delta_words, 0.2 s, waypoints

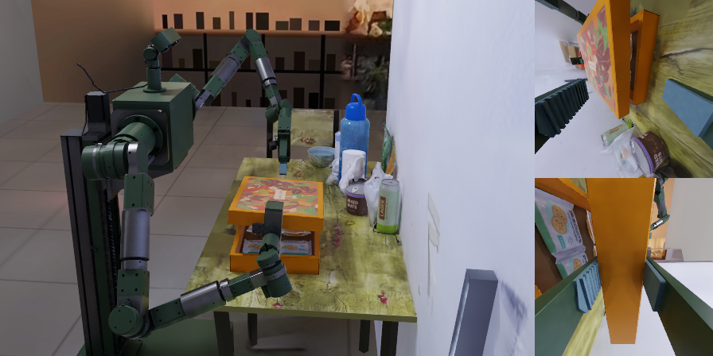R 21 685 1543, 7 11 99, 7 -99 10, 39. L 53 679 2011, -6 49 -87, 2 87 49, 85. Camera 835, 0 34 94, 100 0 0

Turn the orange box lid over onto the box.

R right 1 down 7 near 1 tipnear 2 cw 1 tipleft 2 close 39 L right 2 up 1 away 6 tipaway 5 tipright 1 open 1
